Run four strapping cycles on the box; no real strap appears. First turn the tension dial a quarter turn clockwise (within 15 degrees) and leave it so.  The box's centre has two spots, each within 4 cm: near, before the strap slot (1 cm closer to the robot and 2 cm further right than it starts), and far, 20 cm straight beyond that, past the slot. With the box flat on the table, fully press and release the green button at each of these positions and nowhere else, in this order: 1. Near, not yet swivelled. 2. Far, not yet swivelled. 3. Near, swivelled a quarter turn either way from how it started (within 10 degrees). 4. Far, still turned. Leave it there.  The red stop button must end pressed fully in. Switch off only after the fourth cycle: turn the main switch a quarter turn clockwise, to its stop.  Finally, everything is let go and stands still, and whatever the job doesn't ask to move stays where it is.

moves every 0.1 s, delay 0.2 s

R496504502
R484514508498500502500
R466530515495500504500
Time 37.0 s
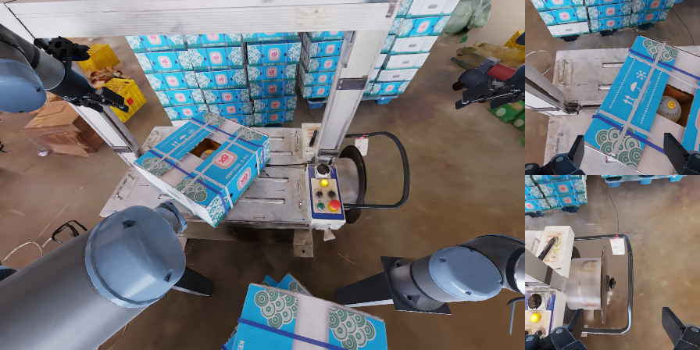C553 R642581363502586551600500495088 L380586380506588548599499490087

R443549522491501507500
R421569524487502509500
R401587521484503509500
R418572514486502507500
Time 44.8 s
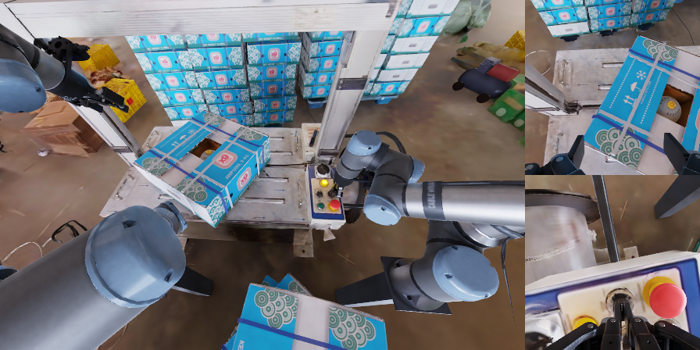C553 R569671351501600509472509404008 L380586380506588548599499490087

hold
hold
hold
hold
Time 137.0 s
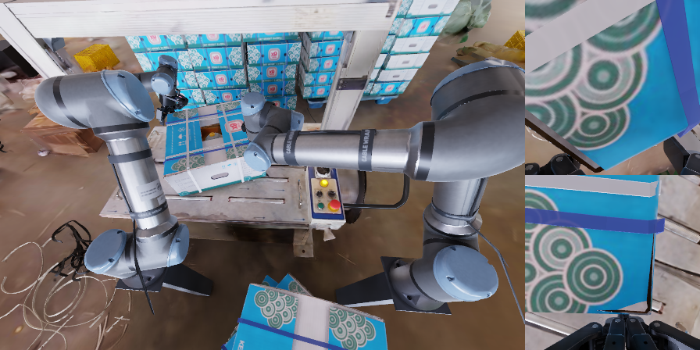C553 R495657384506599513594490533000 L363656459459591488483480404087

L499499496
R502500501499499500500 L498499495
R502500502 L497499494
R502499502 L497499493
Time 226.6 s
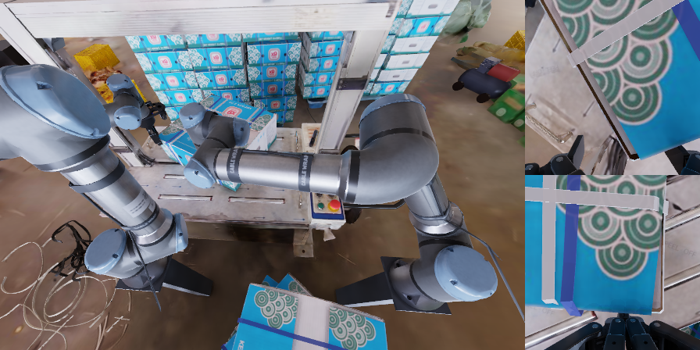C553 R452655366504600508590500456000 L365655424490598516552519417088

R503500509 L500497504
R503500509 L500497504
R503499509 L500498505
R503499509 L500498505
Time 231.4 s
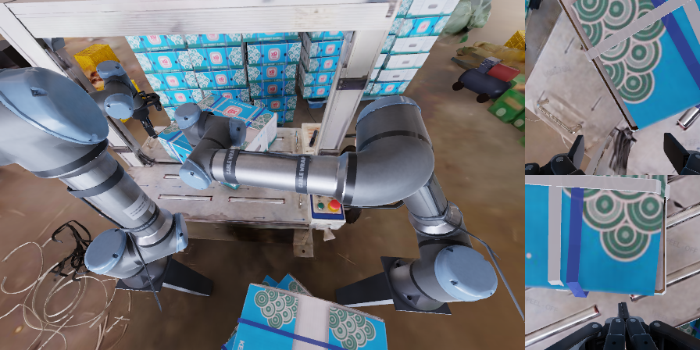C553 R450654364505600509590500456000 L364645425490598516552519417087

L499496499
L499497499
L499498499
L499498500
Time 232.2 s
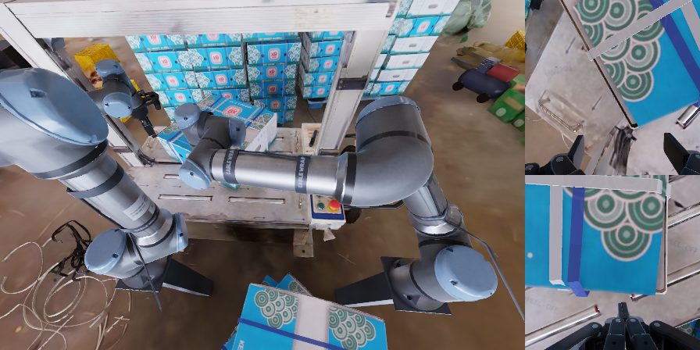C553 R450654365505600509590500456000 L363643424490598517552520417087

hold
R502499499
R508499496
R516498492500499500500
R527496487500498500500
R539496482500496500500
R552497477500495500500
R564499472500494501500
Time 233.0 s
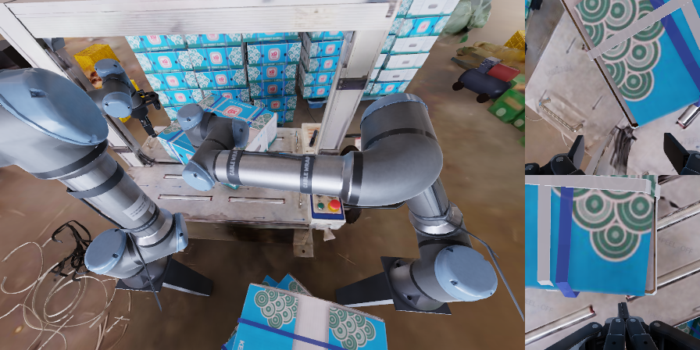C553 R453655363505600508590499456000 L363643424490598517552520417087

R576502467500494501500
R587506464500493501500
R597510461500493501500
R604515459500492501500
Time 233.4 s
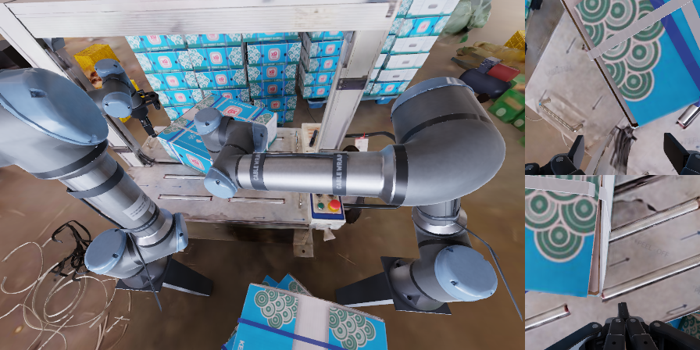C553 R470655356504600509592499461000 L363643424490598517552520417087

R610519458500492501500
R612523459500492501500
R611526460500493501500
R606528463500494501500
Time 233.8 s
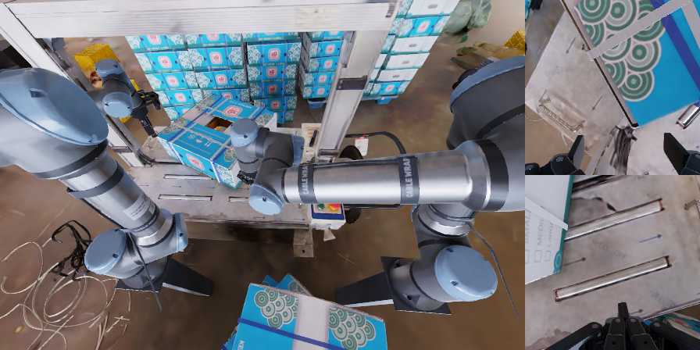C553 R495658346503600509594500467000 L363643425490598517552520417087

R598528467500494501500
R586527471500495500500
R571523476500496500500
R553517483500497500500
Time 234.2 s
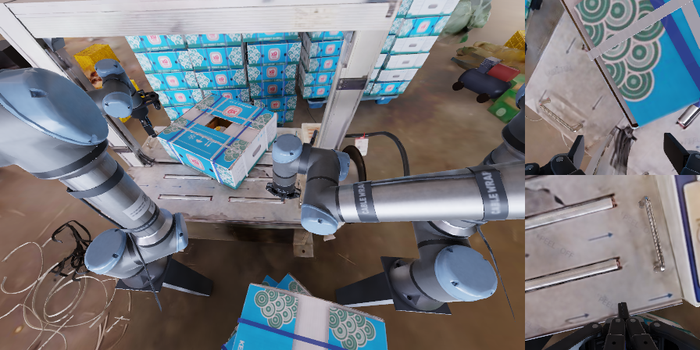C553 R520665338502600509596500472000 L363643425490598517552520417087

R534511489
R520506494
R510503497
R504501498
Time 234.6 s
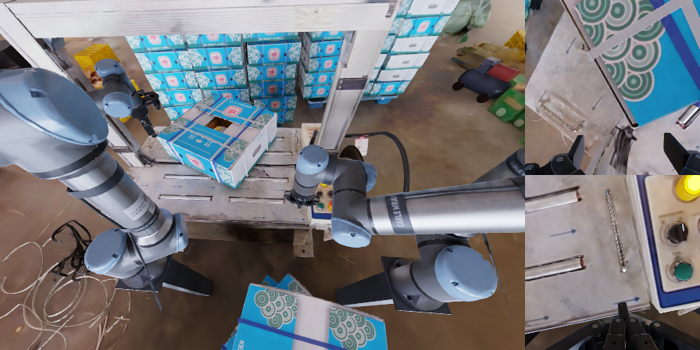C553 R532669334502600509597500474000 L363643425490598517552520417087

hold
hold
hold
hold
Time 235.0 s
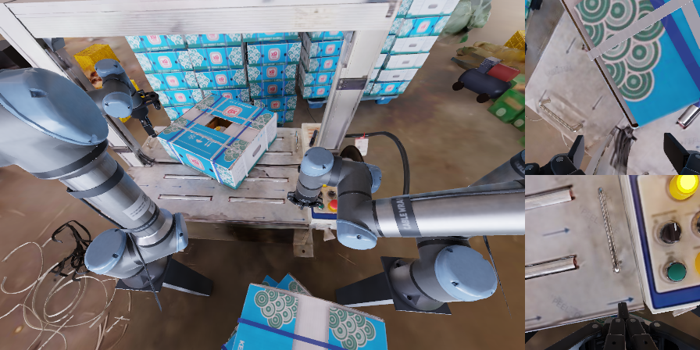C553 R534669333502600509597500475000 L363643425490598517552520417087

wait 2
R521503507500498500500
R564511516500496500500
R587516519500494501500
R577514516500495501500
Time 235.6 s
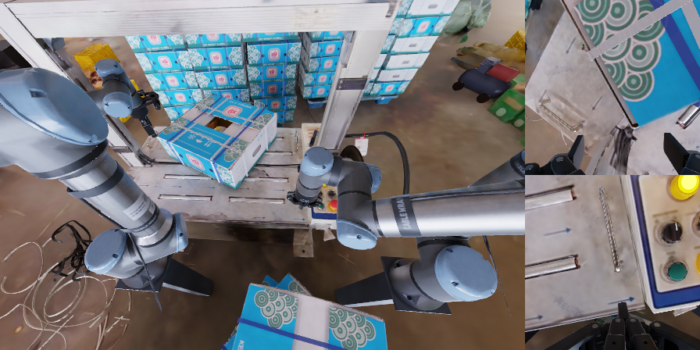C553 R536669334502600509597501475000 L363643425490598517552520417087

R556511510500496501500
R533506505
R517504502
R509502501
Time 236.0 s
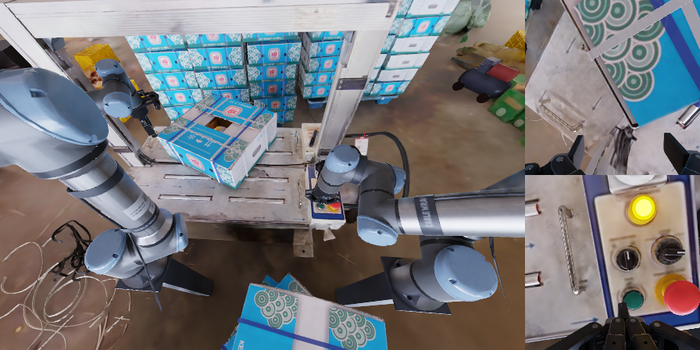C553 R553672338501600509598501479000 L363643425490598517552520417087

R505501500
R503501500
hold
hold
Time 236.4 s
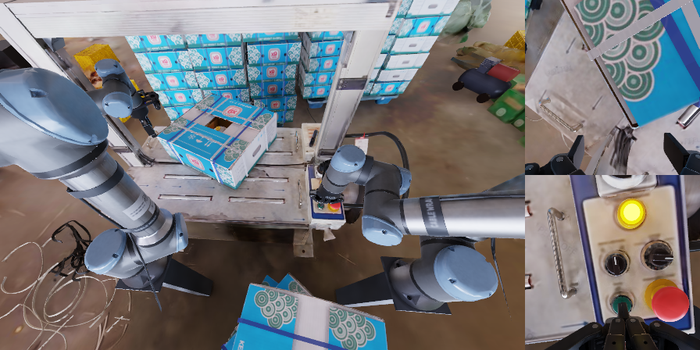C553 R555673338500600509598501480000 L363643424490598517552520417087

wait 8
R500501500
R500502500
R500503500
R500503500
R500504500
R501504500
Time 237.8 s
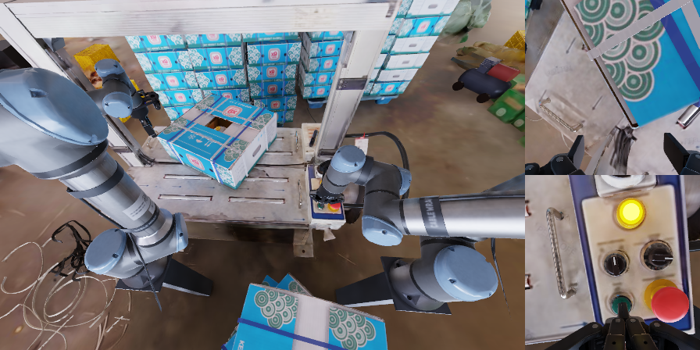C553 R555673338500600509598502480000 L363643424490598517552520417087

R501505500
R501504500
R501504500
R501504500
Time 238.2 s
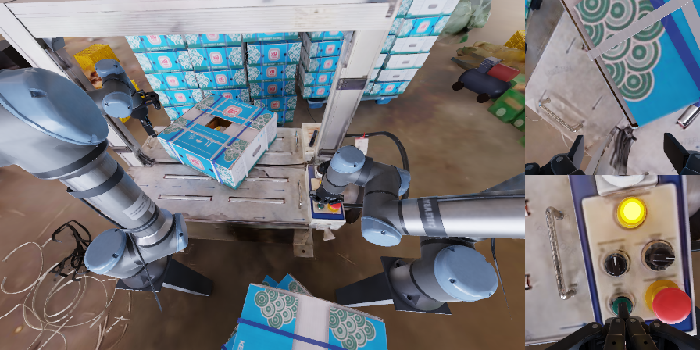C553 R555674338500600509598502480000 L363643424490598517552520417087

R501504500
R501504501
R501504501
R501504501
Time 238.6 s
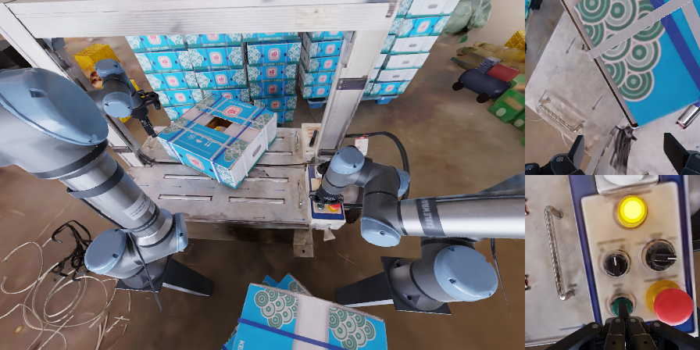C553 R555675338500600509598502480000 L363643424490598517552520417087

R501503500
R501503500
R501502500
R501502500
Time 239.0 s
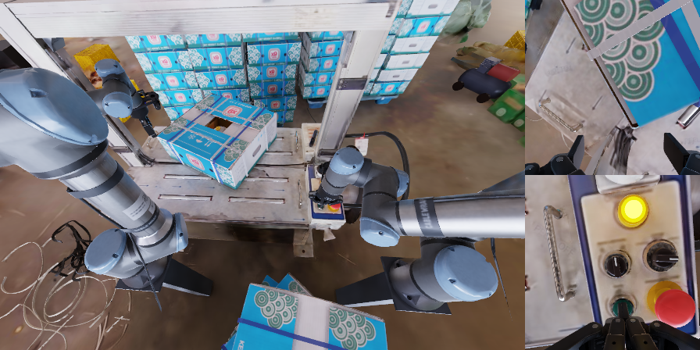C553 R555676338500600509598502480000 L363643424490598517552520417087

hold
hold
hold
hold
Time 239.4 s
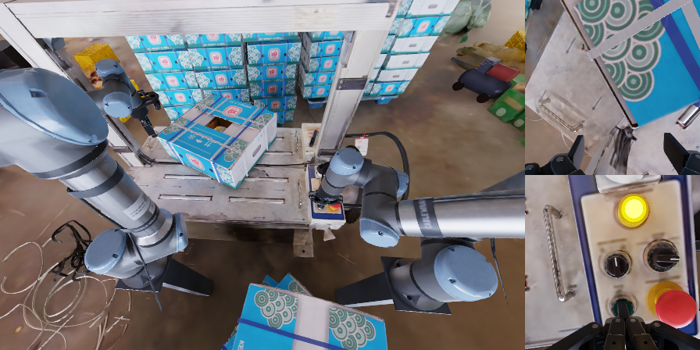C553 R555676338500600509598502480000 L363643424490598517552520417087

R502501500
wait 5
R502501500
hold
R502495499
R502489499
R502483498
R500478498
R499481499
R499486499
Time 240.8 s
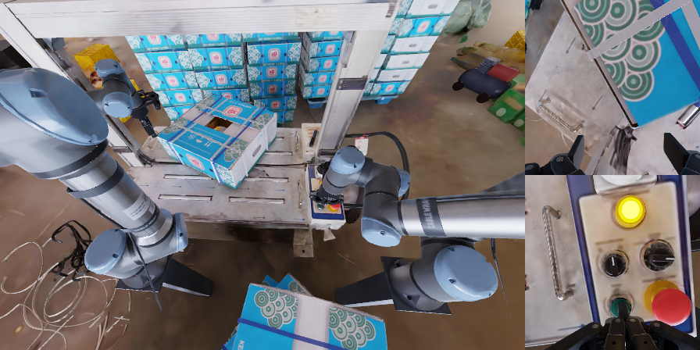C553 R555674338501600509598501480000 L363643424490598517552520417087

R499491500
R499495500
R499497500
R499498500
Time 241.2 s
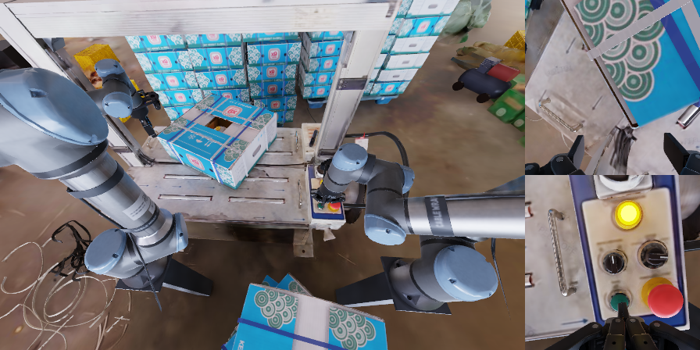C553 R555671338501600509598501480000 L363643424490598517552520417087

hold
hold
hold
hold
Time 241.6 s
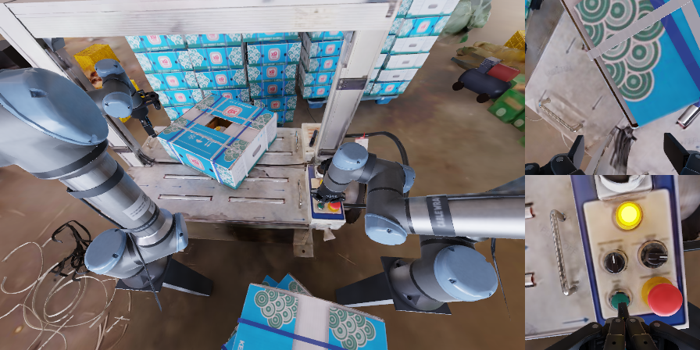C553 R555670338500600509598502480000 L363643424490598517552520417087

hold
R514496500
R540488498
R554485497
R549487496
R536491497
R521496497
R511499498
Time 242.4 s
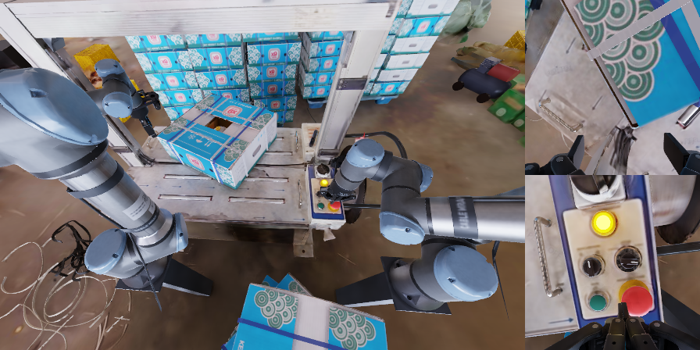C553 R565667337500600509598502480000 L363643424490598517552520417087

R506500499
R503500499
R502501500
hold
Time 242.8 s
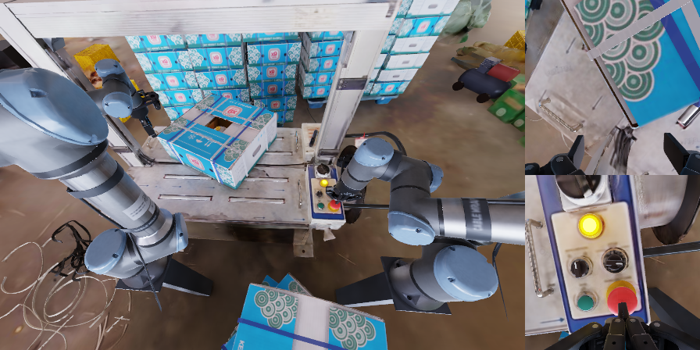C553 R568666337500600509598502480000 L363643424490598517552520417087

hold
R500502500
R499504500
R499506501
R499506501
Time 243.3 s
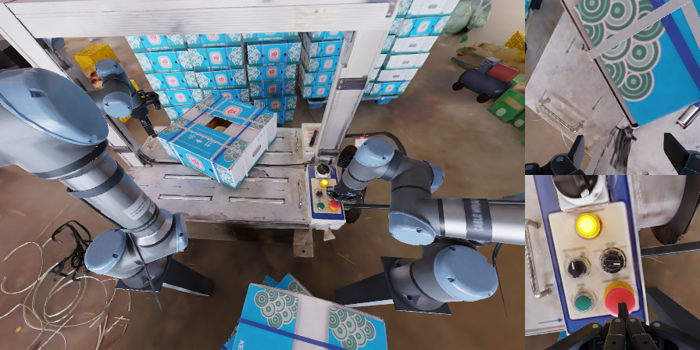C553 R569666337500600509598501480000 L363643424490598517552520417087

R499506501
R499506501
R499506500
R500505500
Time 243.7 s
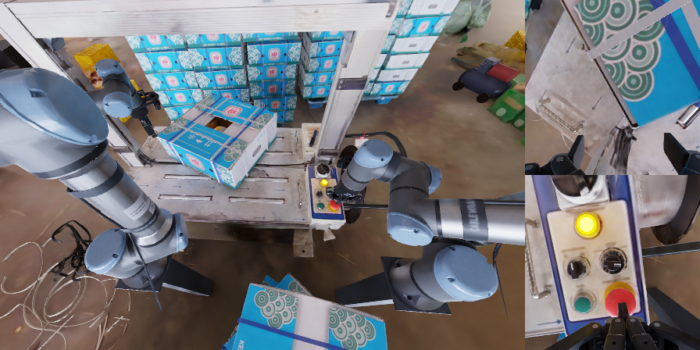C553 R569668337500600509598501480000 L363643424490598517552520417087

R500504500
R500504500
R500503501
R499504501
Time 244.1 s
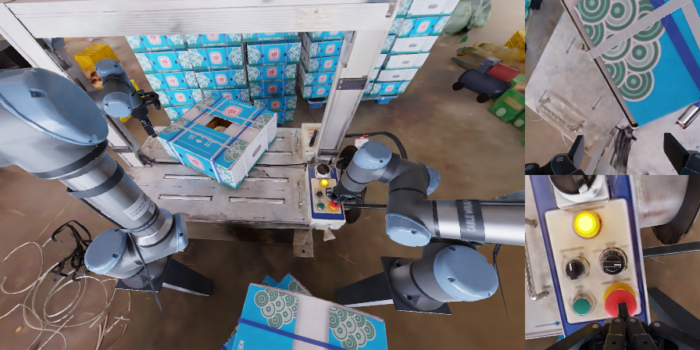C553 R569669337500600509598501480000 L363643424490598517552520417087

R499503501
R499503501
R500503500
R500503500
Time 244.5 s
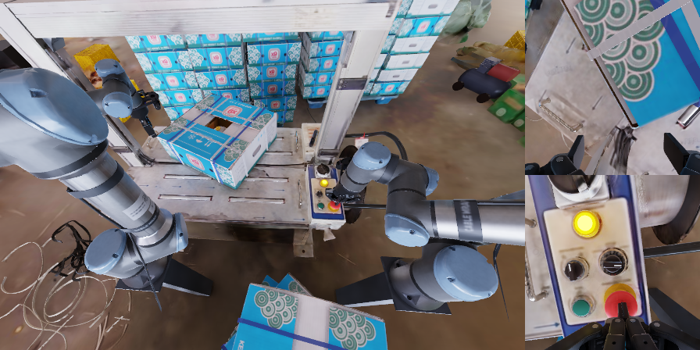C553 R569670337500600509598501480000 L363643424490598517552520417087

R500503500
R500503500
R500503500
R500503500
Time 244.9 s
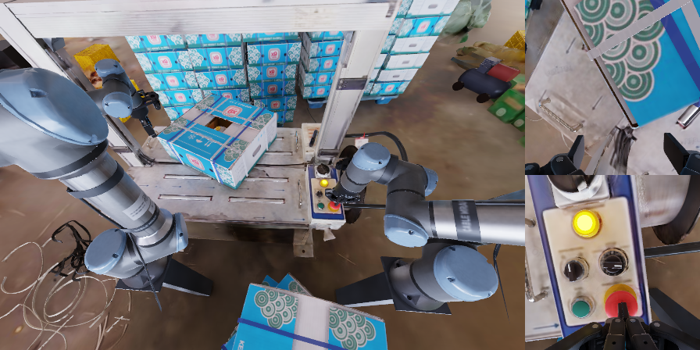C553 R569671337500600509598502480000 L363643424490598517552520417087

R500502500
hold
hold
hold
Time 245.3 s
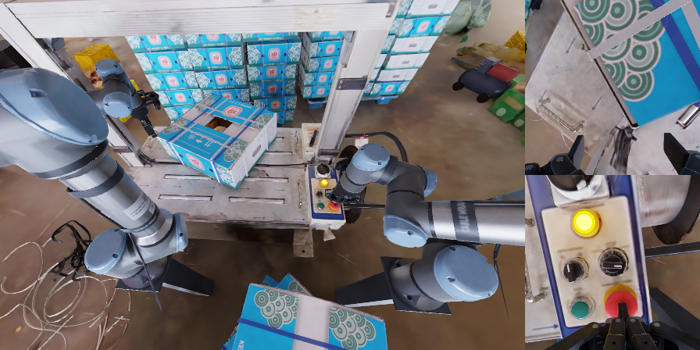C553 R569671337500600509598502480000 L363643424490598517552520417087

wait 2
R500495500
R500489500
R500484502500500499540
R499479505501500500540
R500477508501500500540
R500476509501500500540
